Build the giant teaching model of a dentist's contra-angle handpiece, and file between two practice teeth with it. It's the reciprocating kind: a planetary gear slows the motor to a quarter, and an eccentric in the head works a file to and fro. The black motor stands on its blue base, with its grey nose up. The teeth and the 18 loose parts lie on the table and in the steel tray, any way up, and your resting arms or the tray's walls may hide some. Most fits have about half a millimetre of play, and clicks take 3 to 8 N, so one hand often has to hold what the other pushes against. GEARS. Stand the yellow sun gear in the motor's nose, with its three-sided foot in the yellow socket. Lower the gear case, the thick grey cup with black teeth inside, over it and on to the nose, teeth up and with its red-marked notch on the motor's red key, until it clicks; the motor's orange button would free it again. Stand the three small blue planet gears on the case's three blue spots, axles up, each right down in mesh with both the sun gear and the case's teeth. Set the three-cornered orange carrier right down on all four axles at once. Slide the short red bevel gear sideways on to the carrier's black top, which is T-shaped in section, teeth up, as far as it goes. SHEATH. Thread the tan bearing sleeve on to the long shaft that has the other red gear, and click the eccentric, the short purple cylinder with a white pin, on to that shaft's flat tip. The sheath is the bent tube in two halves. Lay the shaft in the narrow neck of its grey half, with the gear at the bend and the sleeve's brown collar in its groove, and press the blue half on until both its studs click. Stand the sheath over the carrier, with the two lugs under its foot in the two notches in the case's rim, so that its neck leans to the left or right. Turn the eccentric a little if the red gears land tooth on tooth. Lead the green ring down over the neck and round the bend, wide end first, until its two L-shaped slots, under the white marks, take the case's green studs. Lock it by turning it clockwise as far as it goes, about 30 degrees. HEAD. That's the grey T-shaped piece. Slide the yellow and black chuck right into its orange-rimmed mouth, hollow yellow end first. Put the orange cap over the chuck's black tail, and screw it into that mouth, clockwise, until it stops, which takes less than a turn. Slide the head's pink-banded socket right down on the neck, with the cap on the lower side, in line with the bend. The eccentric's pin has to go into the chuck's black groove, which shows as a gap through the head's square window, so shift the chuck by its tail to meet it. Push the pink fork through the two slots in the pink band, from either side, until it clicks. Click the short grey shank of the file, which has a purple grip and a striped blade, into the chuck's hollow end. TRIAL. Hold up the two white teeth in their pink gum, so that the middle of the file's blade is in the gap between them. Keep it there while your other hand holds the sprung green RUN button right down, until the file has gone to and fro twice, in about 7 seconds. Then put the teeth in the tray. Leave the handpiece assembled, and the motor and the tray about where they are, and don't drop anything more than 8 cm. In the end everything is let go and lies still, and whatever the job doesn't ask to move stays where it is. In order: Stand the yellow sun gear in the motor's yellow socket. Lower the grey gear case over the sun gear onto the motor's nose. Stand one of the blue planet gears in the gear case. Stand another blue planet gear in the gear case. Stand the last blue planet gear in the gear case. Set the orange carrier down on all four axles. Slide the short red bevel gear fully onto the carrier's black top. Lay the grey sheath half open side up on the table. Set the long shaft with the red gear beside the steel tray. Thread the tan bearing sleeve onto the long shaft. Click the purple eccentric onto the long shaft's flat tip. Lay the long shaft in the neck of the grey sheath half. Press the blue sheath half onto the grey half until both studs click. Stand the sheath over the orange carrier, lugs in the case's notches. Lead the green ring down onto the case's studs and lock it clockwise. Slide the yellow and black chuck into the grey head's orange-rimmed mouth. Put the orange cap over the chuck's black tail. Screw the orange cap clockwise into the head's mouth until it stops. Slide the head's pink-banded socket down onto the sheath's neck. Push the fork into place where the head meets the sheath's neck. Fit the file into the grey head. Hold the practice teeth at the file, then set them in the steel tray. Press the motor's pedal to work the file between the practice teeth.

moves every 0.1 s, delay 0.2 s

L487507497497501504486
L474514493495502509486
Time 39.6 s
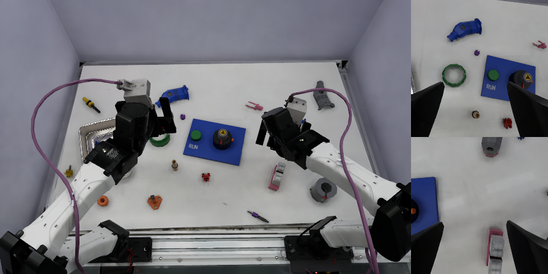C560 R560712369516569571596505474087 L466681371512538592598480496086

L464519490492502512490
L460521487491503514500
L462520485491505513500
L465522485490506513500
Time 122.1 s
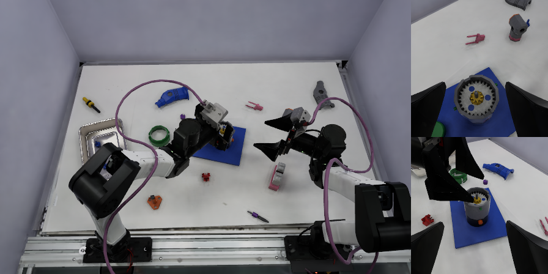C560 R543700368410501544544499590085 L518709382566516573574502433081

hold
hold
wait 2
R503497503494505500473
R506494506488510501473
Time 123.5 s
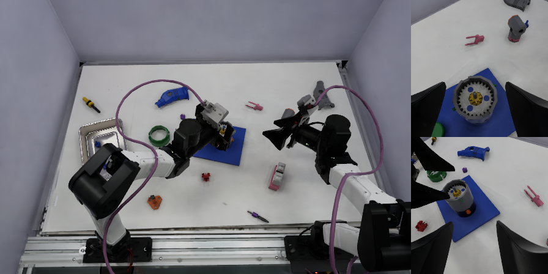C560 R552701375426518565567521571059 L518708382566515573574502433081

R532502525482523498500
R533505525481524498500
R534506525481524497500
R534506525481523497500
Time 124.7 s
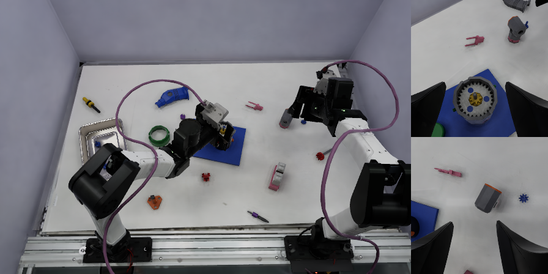C560 R580711397478566572596528503059 L518708382566515573574502433081

R533514518484520489500
R529513515486517489500
R520507508491513492500
R516505506493511493500
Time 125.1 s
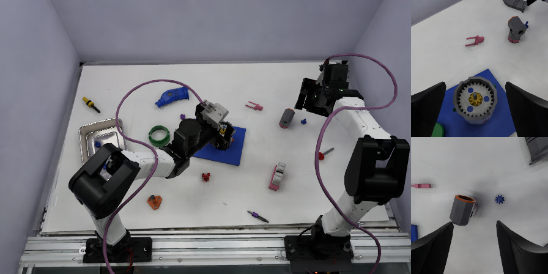C560 R589717404497579562597517483059 L518708382566515573574502433081

R514503506494510493500
R512500510496508494500
R510501509497507495500
R507502506497506495500
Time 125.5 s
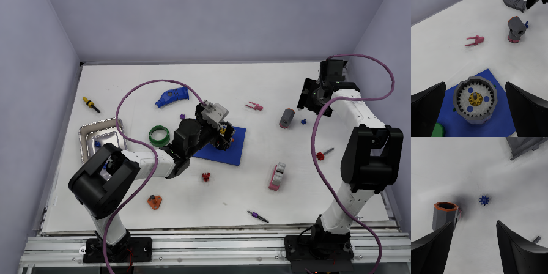C560 R594722405508584553596508473059 L518708382566515573574502433081

R506500507498506496500
R504497508500505496500
R503498508500504496500
R501498507500504496500
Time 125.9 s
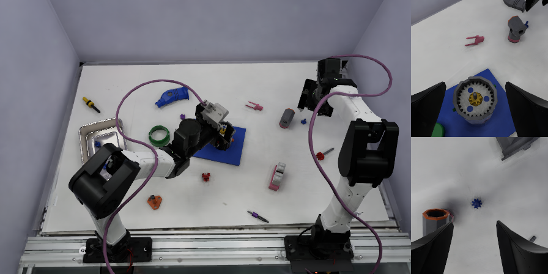C560 R596725406513587548595503468059 L518708382566515573574502433081

R500499508500504496500
R499498507500503497500
R498495507501502498500
R497492507502502498500
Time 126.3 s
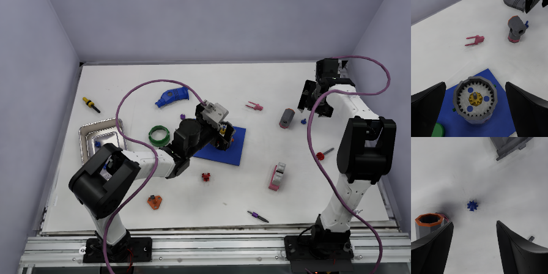C560 R598727406517588545594499466059 L518708382566515573574502433081

R497490508503502499500
R497490508503502499500
R497491508503501499500
R497492507503501499500
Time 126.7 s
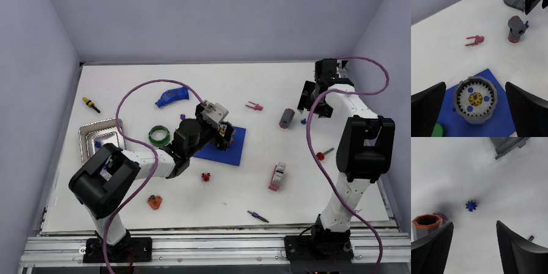C560 R598728406518588544594498465059 L518708382566515573574502433081

R498496504
hold
hold
hold
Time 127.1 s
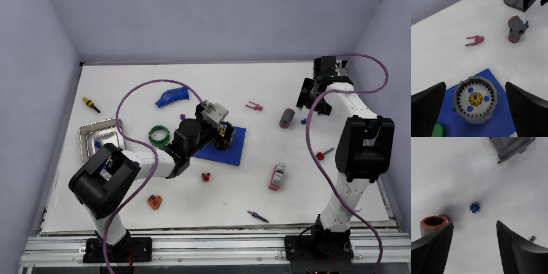C560 R597726407519587546594498465059 L518708382566515573574502433081

hold
hold
R501506500499496501469
R502511500497491502469
R501515501496488502478
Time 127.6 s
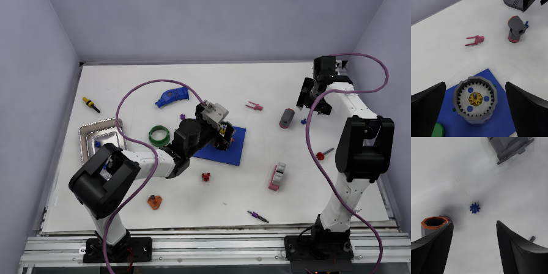C560 R597726407519587546593498464055 L518708382566515573574502433081

R500516501496486503500
R500513502497487503500
R501509503499488503500
R501510504500490503500
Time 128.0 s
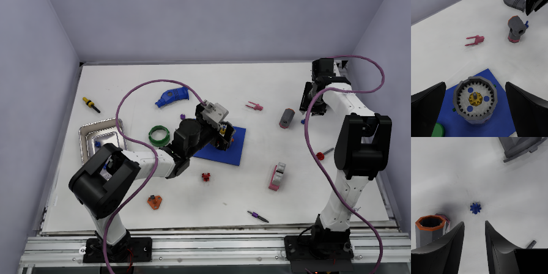C560 R596730407515589543596498472029 L518708382566515573574502433081

R501512505501492503500
R501512504501494502500
R501513503501495502500
R502514501501496502500
